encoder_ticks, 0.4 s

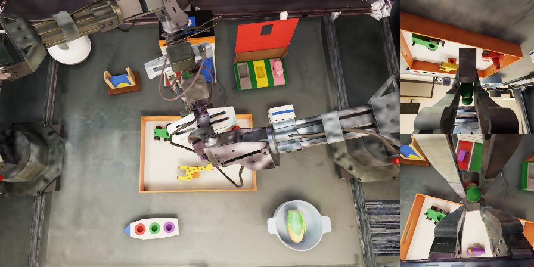R joints 5 21 7 -45 61 102, 91 -1 108, 61 19 -77, 27 -96 -2, 22. L joints 32 32 -15 -44 91 112, 116 6 142, -71 -22 -67, 31 -95 -1, 17. Camera -108 -17 725, 22 1 -98, -4 -100 -2
2110,2288,2125,1537,2739,3212,22,2412,2410,1879,1545,3081,3319,17

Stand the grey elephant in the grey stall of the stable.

2101,2302,2138,1524,2715,3228,12,2412,2407,1884,1545,3078,3324,3
